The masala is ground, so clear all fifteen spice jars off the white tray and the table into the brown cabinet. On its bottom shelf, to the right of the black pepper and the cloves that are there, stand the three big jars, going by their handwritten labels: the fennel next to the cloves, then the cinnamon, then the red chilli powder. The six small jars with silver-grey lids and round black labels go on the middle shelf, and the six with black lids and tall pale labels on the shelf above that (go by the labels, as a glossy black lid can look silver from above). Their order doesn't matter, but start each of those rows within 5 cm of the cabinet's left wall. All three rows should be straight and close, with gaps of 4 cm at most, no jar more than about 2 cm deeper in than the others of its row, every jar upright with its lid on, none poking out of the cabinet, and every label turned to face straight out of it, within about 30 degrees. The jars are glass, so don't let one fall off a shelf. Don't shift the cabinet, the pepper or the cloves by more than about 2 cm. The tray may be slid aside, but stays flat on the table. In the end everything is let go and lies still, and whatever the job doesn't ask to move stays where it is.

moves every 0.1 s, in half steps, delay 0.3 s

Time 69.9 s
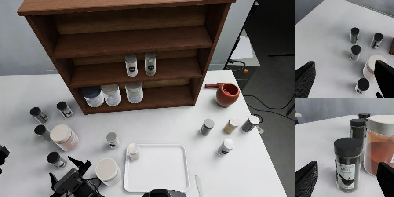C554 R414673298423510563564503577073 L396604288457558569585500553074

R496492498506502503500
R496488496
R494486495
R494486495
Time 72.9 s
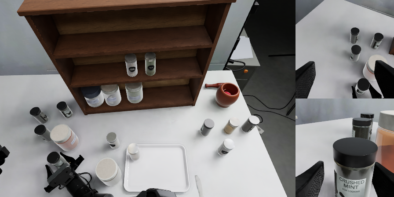C554 R403678305424506565565501576058 L396604288457558569585500553074

R498506504498498498460
R498506504498498498460
R500506504498498500460
R500506504498498500460
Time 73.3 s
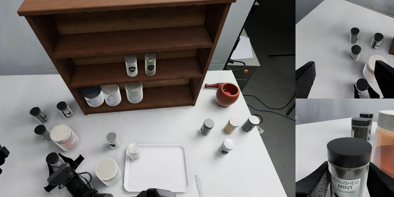C554 R403678306424506565565501576042 L396604288457558569585500553074

R500506502
R500506502
R502506502
R502506502
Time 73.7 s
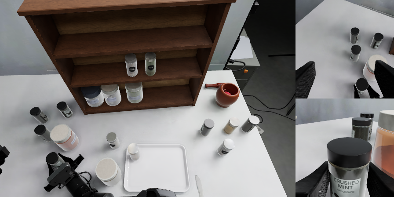C554 R402678306424506565565501576042 L396604288457558569585500553074

R502506502
R502506502
R502506502
R500506500
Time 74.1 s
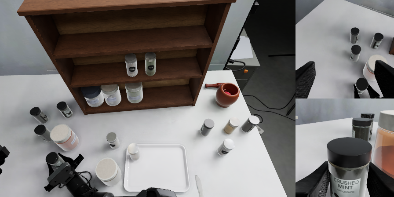C554 R402678306423506564564501577042 L396604288457558569585500553074

R500506500
R500504500
R500504500
R500504500
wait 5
R502486500
R502468500
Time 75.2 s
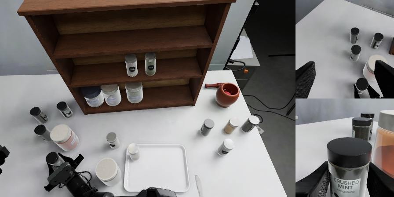C554 R402678306424506564564501577042 L396604288457558569585500553074

R502462498
R501454494
R502432478502494502490
R505408464504490502490
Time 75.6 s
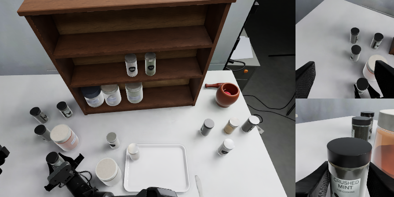C554 R403678306423508564564501577042 L396604288457558569585500553074

R513384467503486506490
R516364475505484512490
R516368481505484514490
R520372500505488516490
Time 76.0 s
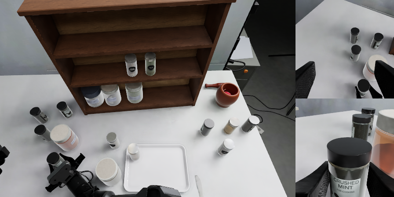C554 R405676305423514562562499578042 L396604288457558569585500553074

R527376516505490516490
R532374525504490518490
R522392518505494516490
R522392518505494516490
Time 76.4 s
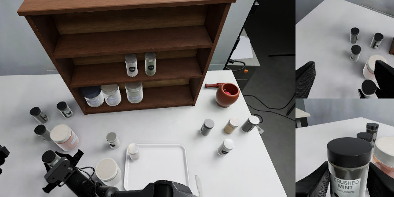C554 R408662302418514555556501583042 L396604288457558569585500553074

R524390518505492516490
R532384525502490518490
R524398520505494516490
R526396522505494516490 L507504509500504500500
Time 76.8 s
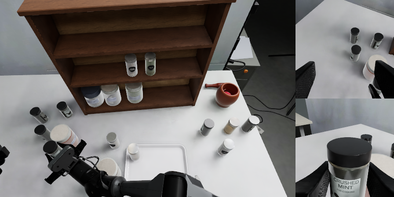C554 R412653307416512553553504584042 L396604288457558569585500553074

R530394523505494514490 L515508517500510498500
R536388527503492514490 L516510524502512498500
R528400523505494514490 L511510517500508500500
R532400523505494514490 L518514524500512498500
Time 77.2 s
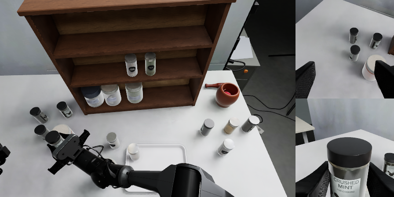C554 R418642312414510549550507586042 L397604288458558570585499552074

R536402523503494510490 L525516530502516496500
R544396530503494510490 L529518535502518498500
R534406523505496510490 L522514526502514498500
R538408523505498509490 L528516529502516498500
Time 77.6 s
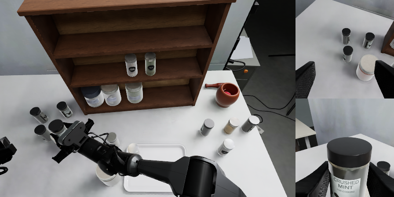C554 R423633318412509547548510587042 L400605292463557573589498546074

R542410526506498505490 L535520533500518498500
R544412526504498504490 L539520536500520498500
R551410533504500504490 L547524538500522496500
R553410535504502502490 L555528541502526496500
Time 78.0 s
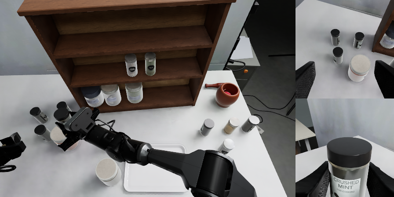C554 R429625324412511546547511588042 L404607297472557578593496537074

R557414535506506499490 L565532542502530496500
R559414537506510497490 L569532542502530498500
R561412540508512497490 L571532540502530498500
R561410540508516499490 L571532538502528500500
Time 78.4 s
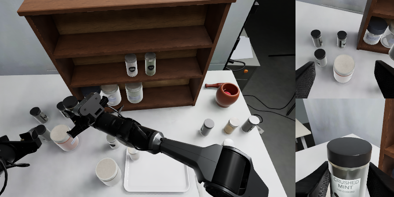C554 R438618331413516547549511586042 L413611304485557581597493523074

R563410542508518501490 L571534536502528500500
R563412540508520501490 L573534535502528500500
R565412540510524501490 L574534531502528502500
R565410540512526501490 L576532529502528502500
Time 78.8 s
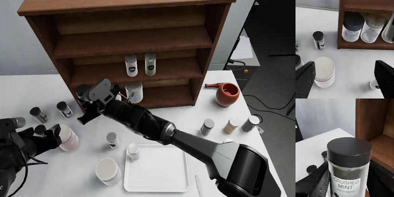C554 R448614339420524554557507582042 L425617311501556583599491505074

R565408538514528503490 L574532529502526502500
R565408538516528503490 L576532529502526504500
R565406534515528507490 L576534527504526504500
R565404532515528507490 L576534525504526504500
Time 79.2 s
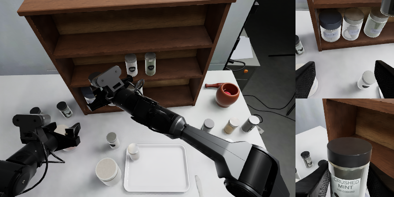C554 R459608348430529566569503572042 L437622316514556582599491489074

R568402530517530510490 L578534525506526505500
R568398528519532510490 L578532523506526505500
R568394526521532514490 L576528521508526505500
R568392522523534514490 L572526521508524503500
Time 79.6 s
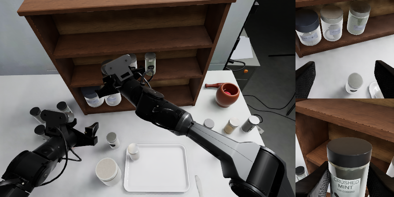C554 R468602355442528577580499560042 L448627320524556579597492476074

R555402513521526514490 L555520515506518503500
R549404510521524514490 L559522515506520503500
R545404510521522516490 L567524516506522503500
R533414509521518514490 L579526517508526503500
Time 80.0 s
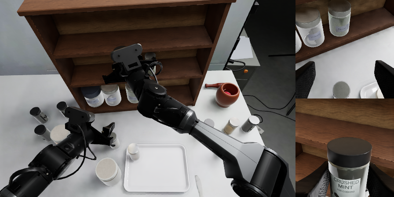C554 R480593362461522589591497541042 L462634325535555576592495462074

R519430508517512512490 L583526517508528501500
R505452507513506507490 L585524518510528501500
R497464506512500505490 L587520520510528499500
R496468502510498505490 L589516520510528497500
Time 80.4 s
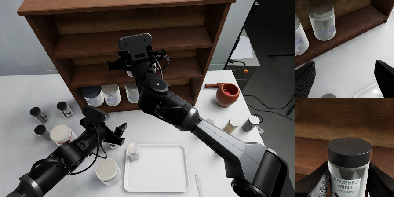C554 R488583365473514595596500528042 L472639328543554573587497451074

R496466498510498505490 L591512520510530495500
R497462494510496505490 L591512518510530495500
R497462492510496505490 L591514516510530495500
R497464492510496505490 L589514514511530493500
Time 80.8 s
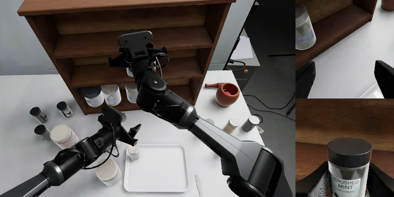C554 R488583367475512596597500525042 L485645332553552567579499439074

R497464492510496505490 L589514514511530493500
R495466493510496505490 L591514512509532491500
R495472491508496503490 L591516512509534491500
R495482493504496502490 L592516508507534489500
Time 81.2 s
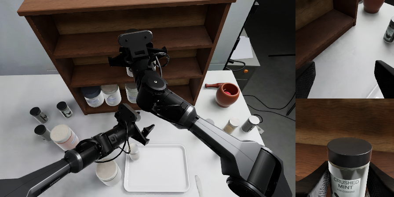C554 R489583367476512596597500525042 L497650335563549561570499429074

R497490494 L590516508507534489500
R498494496 L590518508507534487500
R500496496 L588518506507534485500
L586520506507534485500
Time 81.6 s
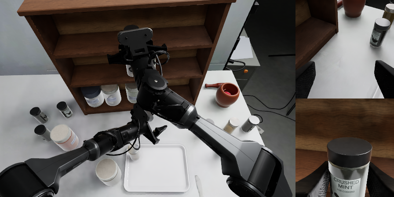C554 R488579367474508596597500526042 L512656338576543549555499417074

L586520506507536485500
L584520503508536483500
L582520503508538483500
L580522501508538483500
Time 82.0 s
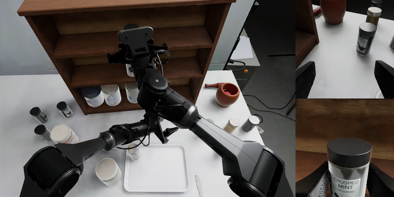C554 R488578366474508596597501526042 L526662340586536535539497408074

L574520501507536485500
L554512499505526488500
L544508498505520490500
L540504498505516490500
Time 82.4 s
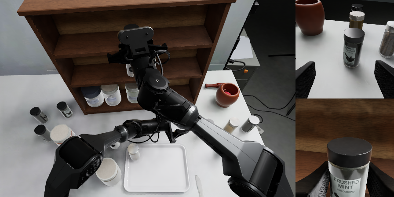C554 R488578366474508596597501526042 L540668341595527517519497402074

L538502499507514493500
L534500497505512494500
L527496494504508496500
L525494490502506496500
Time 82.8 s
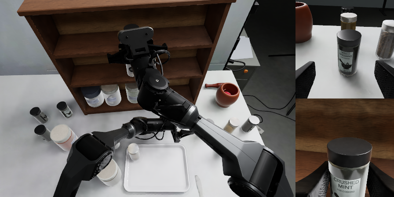C554 R488578366474508596597501526042 L547672342597522508508498400074

L525494490502506496500
L525494492504506496500
L525494492502506498500
L525494492
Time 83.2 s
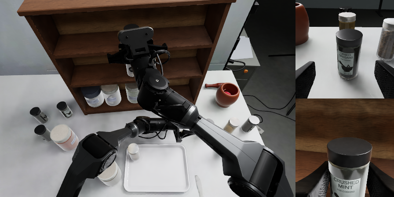C554 R488578366474508596597501526042 L550674342598520505505499400074

L523494492502504498500
L519492494
L513492493
L510490495
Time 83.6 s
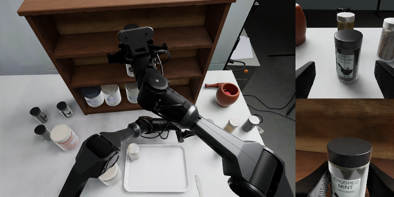C554 R488578366474508596597501526042 L552675342598519503503499400074

L509488495
L509488495
L509488495
L508488497
L506490499
L502492500
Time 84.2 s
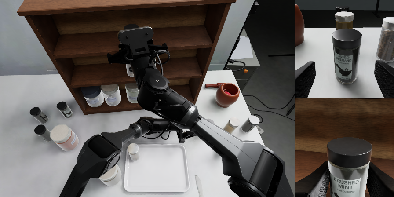C554 R488578366474508596597501526042 L554676341598519502502500400074

L500496502
L500496502
hold
hold
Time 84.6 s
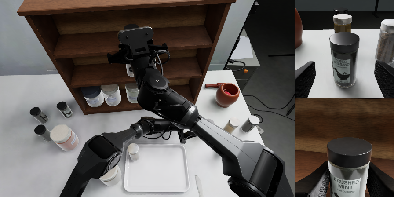C554 R488578366474508596597501526042 L555675341598518502502500400074

hold
hold
hold
hold
R495498514 L516510501500506500500
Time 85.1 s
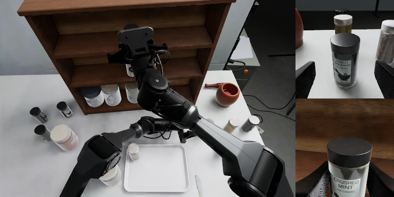C554 R488578366474508596597501526042 L555674341598518502502500400074

R491496529 L532518501500510500500
R488498539 L540528500500514500500
R488508547 L543538494498514502500
R488514547 L539536491496512502500
R486516547 L535530491496508502500
R488516545 L529522491
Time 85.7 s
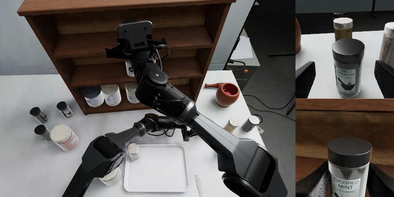C554 R487575369473506596596502526042 L560675342598517498498503400074

R488516543 L525520492
R488518541 L520520496498500502487
R490518539 L516520499498500502487
R493522534 L510520501498498502488
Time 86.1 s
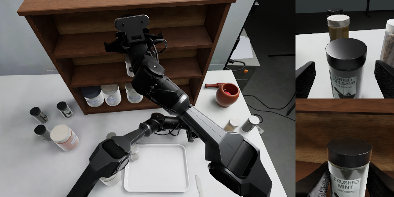C554 R485576375473507596596502527042 L565677341598517494493502400074

R497526530 L504518500498498502493
R500530524 L502518500498500502491
R500532520 L500516500498500502494
R501528516 L500514500498500502460
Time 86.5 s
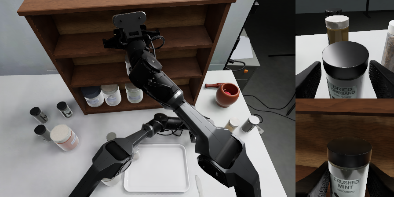C554 R483576380472506596596502528042 L568678341598517493493502400058

R499526514 L500514500498500502460
R499520512500502498522 L500512500498500502460
R499518512500502498522 L500510500498500502460
R499516510500500498518 L498494498498500502460
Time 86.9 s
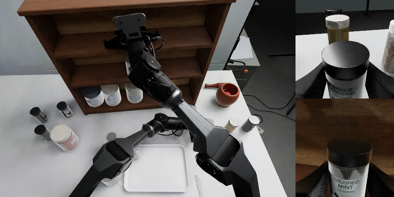C554 R483579381473508596596502527042 L569678341598518494493502400043

R497518510 L498474498
R500518504 L496466500498498502490
R504510496 L494458503500496502490
R505506486 L480438518500486502490
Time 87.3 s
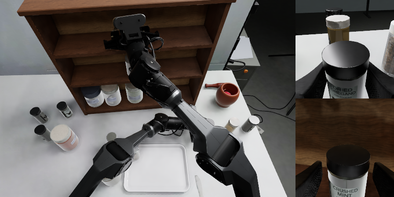C554 R483579382473507596596501527063 L569678341598518493493501400043

R508492477 L469420531500478502490
R506484476 L473432530500480500490
R504484474 L465428537498476500490
R503488470 L454426540496472502490
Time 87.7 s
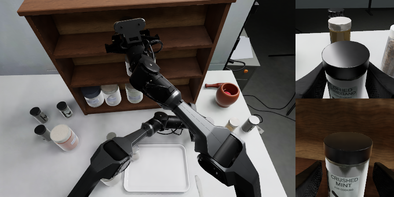C554 R484583382474509596597500526063 L567675342598521497497500400043

R501490468 L450428542496470502490
R503490466 L442420543498468500490
R503488466 L436418540498466500490
R505490464 L430418538498464500490
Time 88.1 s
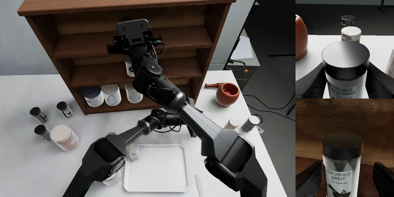C554 R486582379475508596597500525063 L562666345597525508508499400043

R502490474 L449436530500474500490
R504490472 L448438525500474498490
R507492468 L440436523500472498490
R509492463 L428430524500468500490
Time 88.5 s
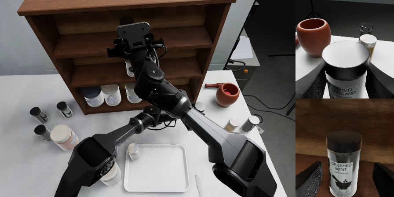C554 R486581375474508596597500526063 L555658350594527522523499403043

R509492471 L444438523502474498490
R514490477500504500500 L440436521502474498490
R518488482 L434438516500472498490
R524486484498506500500 L424434515500468500490
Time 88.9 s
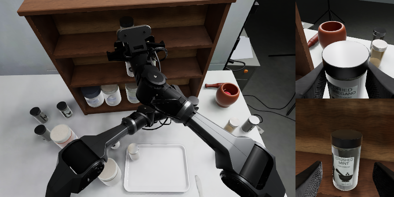C554 R487580371473507596596500527063 L547650353589529535537499407043

R519488486 L438442515502474498490
R529480485496506500500 L434440514502474498490
R540474483494506497500 L429440514500472498490
R550466482494508495500 L421436513502470498490
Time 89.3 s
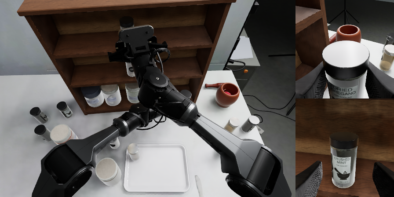C554 R489578368474507596597501526063 L537641355582530549551501414043

R540468483496506498500 L435446512502476496490
R560454479496508498500 L419436511504470498490
R581440473494510497500 L399426511504462498490
R583438471494510497500 L393422509504460498490
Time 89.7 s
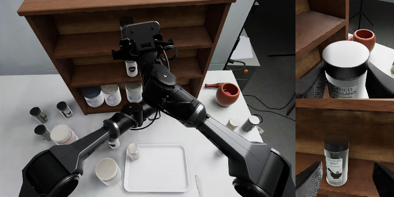C554 R493574365475509596597499525063 L527633357574529560563501422043

R577442473496508498500 L397424509504462496490
R556460481496506500500 L419442507504472498490
R546470484496504500500 L425448505502474498490
R544472484494504499500 L423448503504474498490
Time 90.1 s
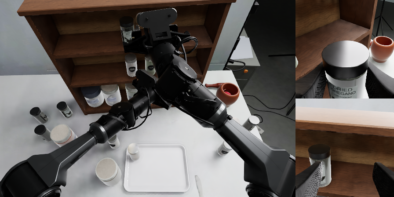C554 R503566362479511597598498521063 L514623359562528574576502435043

R531478487 L415446502504472498490
R521486490 L413442502504470496490
R512494495 L411442502504470498490
R508498497 L411442502504470496490
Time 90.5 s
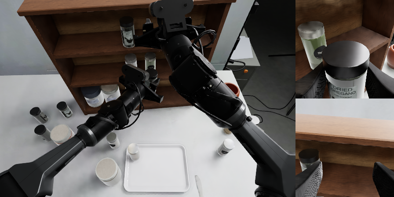C554 R510561360481513597598498520063 L503615360550526582585502447043

R508498497 L412440500504470496490
R508496497 L412436500506470497490
R506496497 L412432500506470497490
R504496496 L410432498506470497490
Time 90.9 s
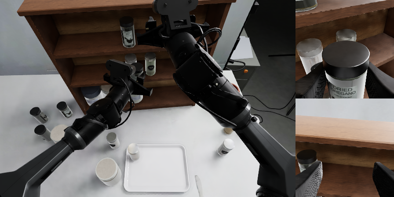C554 R511560359481514597598498519063 L490608360536525590592502462043

R502496498 L410432496506470497490
L410434496506470497490
L410436494506470497490
L410438494506472497490
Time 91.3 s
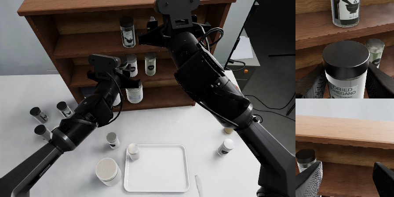C554 R512560359482514597598498519063 L477600361521524595597502478043

L408438492506472497490
L408440492506470499490
L407442490506470499490
L411444490504470498490
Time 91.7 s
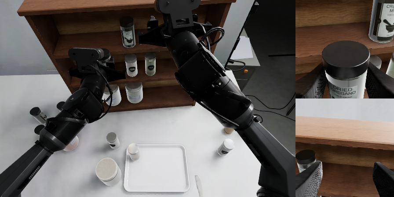C554 R512559359482514597598498519063 L464593361506522597600501494043

L433456490504480500490
L440460493504482500490
L448466495504484500490
L448466495504484500490
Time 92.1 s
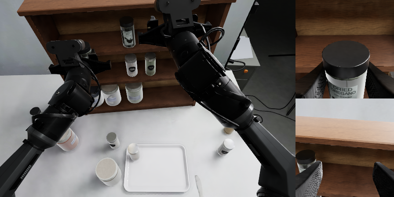C554 R512559359482514597598498519063 L451586360490520597600501510043

L456472496504488500490
L464478501502490500490
L470482503502492500490
L473484506502492502490
